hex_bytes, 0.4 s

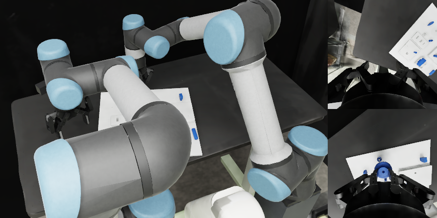R -108 882 1088, 0 100 0, 99 0 -13, 31. L -280 766 732, 0 100 0, 72 0 69, 85. Camera 974, 0 68 73, 100 0 0

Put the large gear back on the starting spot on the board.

AC3CAAA05800800800FFF800800800800800800003
